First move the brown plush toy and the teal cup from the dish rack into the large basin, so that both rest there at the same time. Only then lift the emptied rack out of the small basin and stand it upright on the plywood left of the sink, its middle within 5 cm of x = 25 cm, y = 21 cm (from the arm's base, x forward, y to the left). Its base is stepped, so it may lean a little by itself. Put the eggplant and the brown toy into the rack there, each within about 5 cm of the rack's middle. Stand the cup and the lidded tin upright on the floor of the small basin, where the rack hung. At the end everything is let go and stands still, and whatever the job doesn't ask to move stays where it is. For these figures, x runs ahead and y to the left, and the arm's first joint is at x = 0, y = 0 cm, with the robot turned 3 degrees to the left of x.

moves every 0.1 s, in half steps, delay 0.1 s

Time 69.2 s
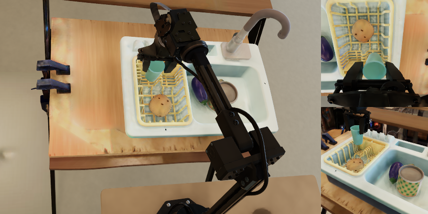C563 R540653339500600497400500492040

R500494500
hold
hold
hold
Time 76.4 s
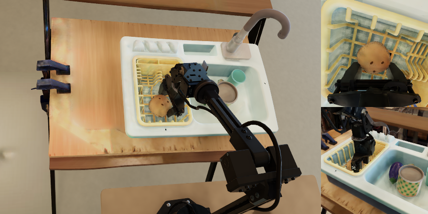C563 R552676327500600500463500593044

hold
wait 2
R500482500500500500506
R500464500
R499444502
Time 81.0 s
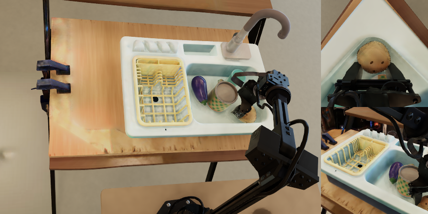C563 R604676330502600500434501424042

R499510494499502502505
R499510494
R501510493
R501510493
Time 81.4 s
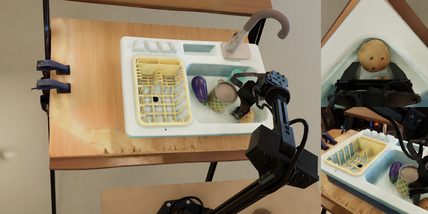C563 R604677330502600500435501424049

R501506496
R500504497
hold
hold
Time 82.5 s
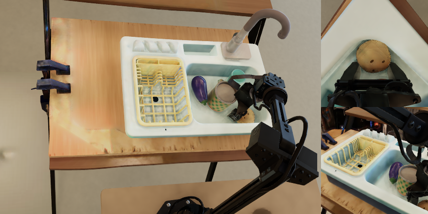C563 R603680329500600498434499425049

R494434508
R491404508
R487382513505498497500
R452400518507514495500
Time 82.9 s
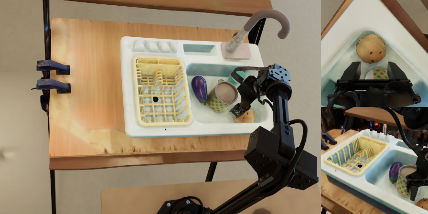C563 R601673329498600495434495425049

R422426524505530494500
R389458526503534497500
R374480529504542495500
R368490527502542494500
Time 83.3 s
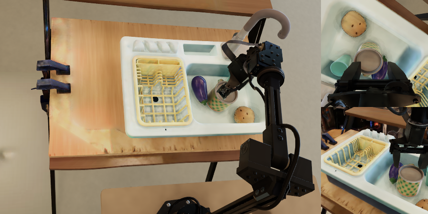C563 R585659334498600497416497446049

R363492526501538496500
R378492525503534497500
R390496522501530496500
R417498518501526496500
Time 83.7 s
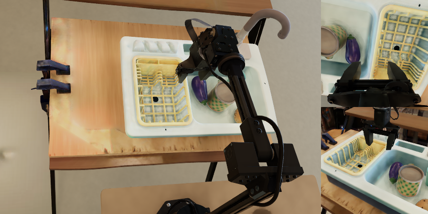C563 R562658338499600498404498474049

R433498513501522496500
R457514509501512496500
R471530507
R486532504
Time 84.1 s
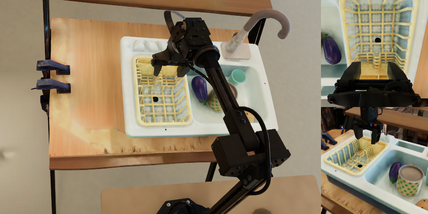C563 R548659340499600497400499491049

R496526502
R500514500
R500504500
hold
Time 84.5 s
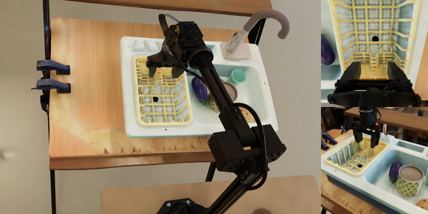C563 R546663341499600498400499491049

hold
R506512502503500497487
R506526502501500498487
R507536501498502499492
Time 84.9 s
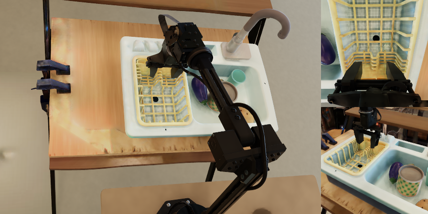C563 R547665342500600500400500491041

R508542499
R507532498
R506522499
R506510502500500497464
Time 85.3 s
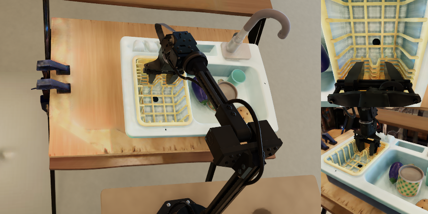C563 R547671341500600499400500490037

R504504501498500499464
R506500499500502500478
R504500501500502500482
R504500501500500500482
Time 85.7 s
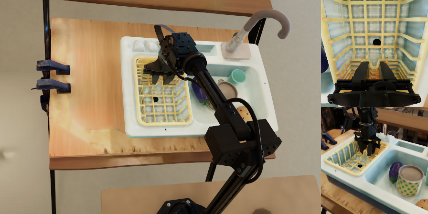C563 R547673341500600499400500490019

R504498501500500500482
R503486500
R502472501
R499446502
R497430497
R494428501503498503490
R493434502506498502490
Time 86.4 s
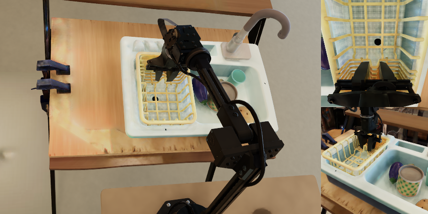C563 R548667341501600496400501491019

R493450502506496502490
R492462504506496502490
R493476502
R493482502
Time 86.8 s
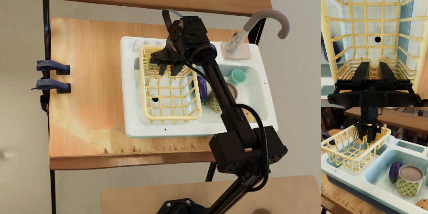C563 R548659341501600496400501492018

R493486502
R493486502
R493484502
R493486502
R494490501
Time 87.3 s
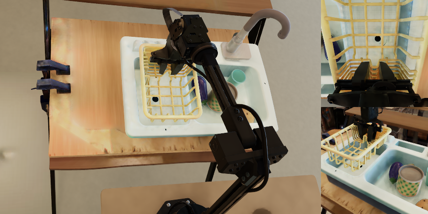C563 R548658341501600497400501492018

R497494500
hold
hold
hold
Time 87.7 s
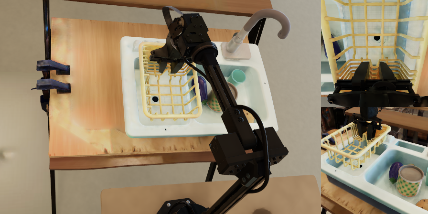C563 R547657341501600498400500491018

hold
R494486498498502499490
R488470496
R459476487493500499490
R432488479487500500490
R399502470483498499490
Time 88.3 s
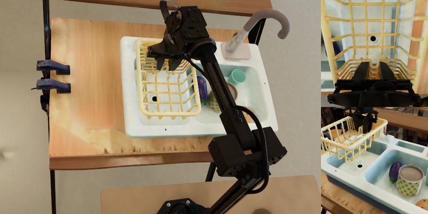C563 R545652340501600495400501492018

R375510461478498498490
R367526455473496499490
R368540450468494498490
R395574449477496497490
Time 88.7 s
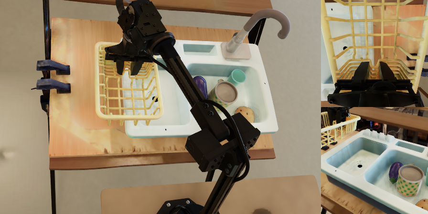C563 R523651333502599483400501492018

R416604448491498498490
R452608454
R483606458494500498490
R498588468493502497490
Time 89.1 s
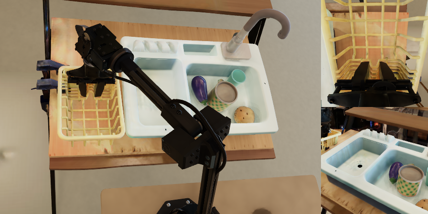C563 R505669324502597477401500489018

R503570477494502498490
R504552485
R504538485
R503524490496502499518
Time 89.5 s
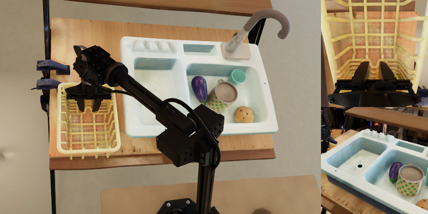C563 R505680321503597476401500490018

R503514493497502497518
R501510496497502497515
R501510496
R502510494
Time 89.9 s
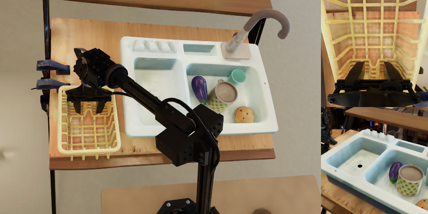C563 R505681321503597476401500490035

R502512494
R501508496
R501508496
R503504497
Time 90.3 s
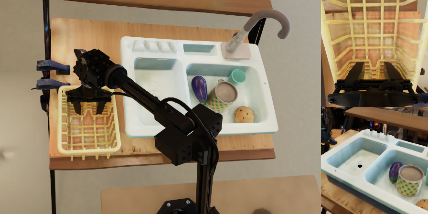C563 R506682321503597475400501490035

hold
hold
hold
R501482506
R498464512
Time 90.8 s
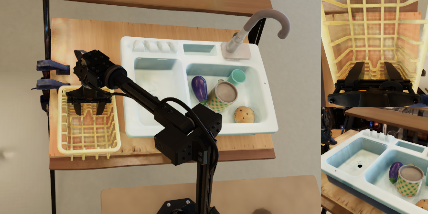C563 R506682320504597474400501491035

R507426523
R515396535
R547392543506500505500
R579402545509502505500
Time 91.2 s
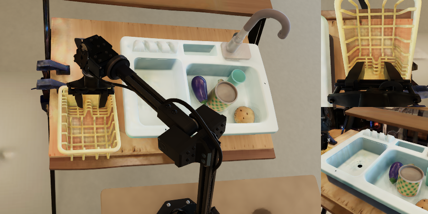C563 R506673321506595470401503490035

R614432540515504504493
R630458533523502503493
R641478523520502501495
R641488519517502501500
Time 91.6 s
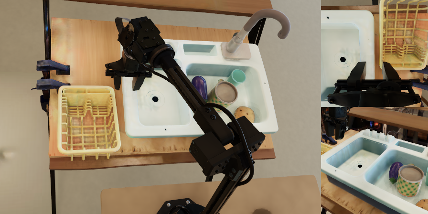C563 R527659329501598479400499491029

R643492517516502500500
R644492516514504498500
R641492516514504498500
R638494513514504498500
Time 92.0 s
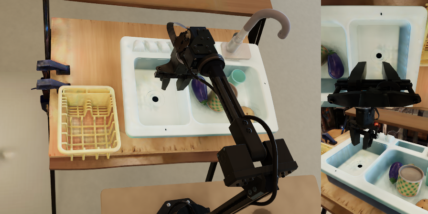C563 R550659331499599487400498490029

R621494510512504497500
R606496506510504498500
R579494504507502498500
R562496503504502498500
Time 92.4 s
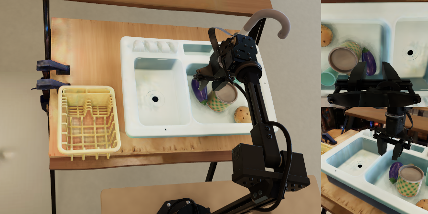C563 R575659334498600495400498492029

R540504504
R529512503504500498500
R517516501
R510520500
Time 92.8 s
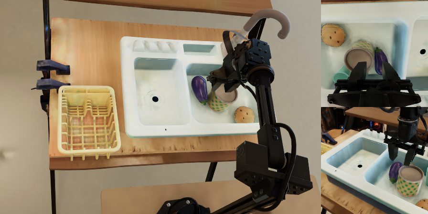C563 R581660334499600499400499493029

R507516498
R505506497
R507500498
R507500498
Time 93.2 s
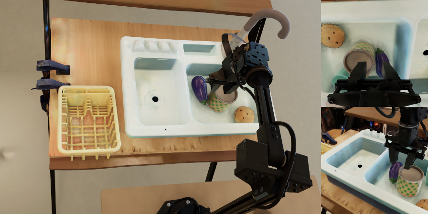C563 R582662334499600498400499493029

R507500498
R506500499
R506498499
R503500500
hold
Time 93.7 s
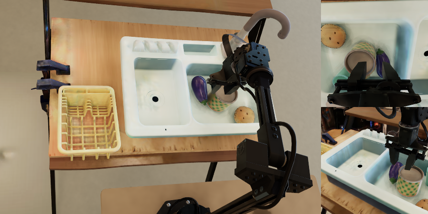C563 R582662334499600498400499492029

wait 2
R500516500501498498500
R502532501
R501534498497498497500
R503528497
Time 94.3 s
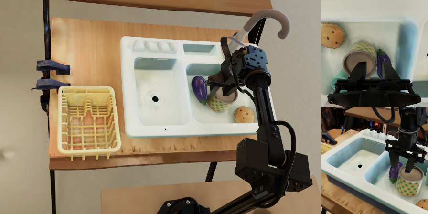C563 R582666334499600500400499492029

R503516497498500499471
R501506498498500499471
R498506496497500500485
R498506496497500500492
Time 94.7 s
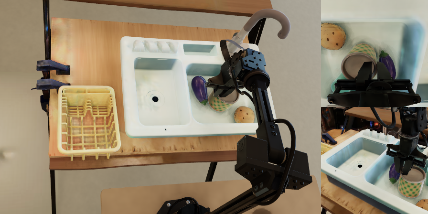C563 R584667335501600500400501492009

R497506495497500500492
R497506495497500500492
R497486497
R496466499
R496442502
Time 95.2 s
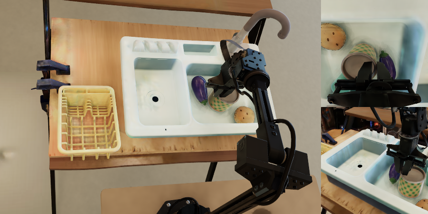C563 R584667334500600498400500492009

R495422509
R497430513510500500492
R497448510511500499492
R498468506507500498492
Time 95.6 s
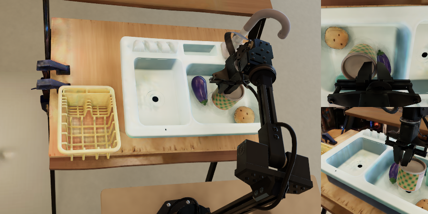C563 R583659333500600495400499492009

R499476507506500499492
R498482506
R499484507
R499484507506500499492
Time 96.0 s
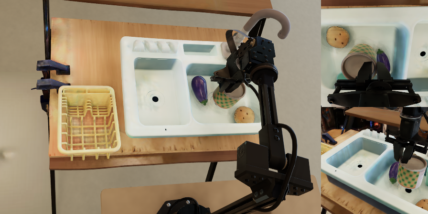C563 R583657333500600495400499491009

R499484507
R499488504
R499492502
hold
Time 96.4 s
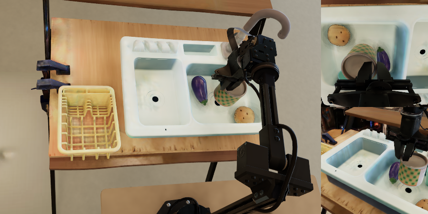C563 R583656334500600497400500491009

hold
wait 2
R496486499
R491472495
R468476489
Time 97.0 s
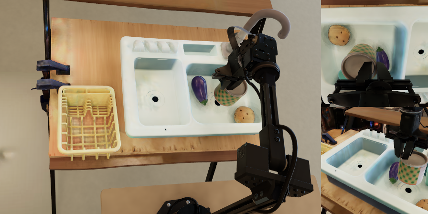C563 R582654333500600497400499491009

R447486486
R416498474
R395504464
R389506462
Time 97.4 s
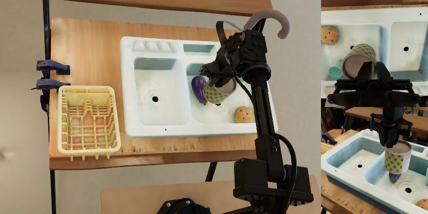C563 R573650332500600499400499493009

R389506462498494499492
R401514467500494497492
R411522470501494496492
R436544477
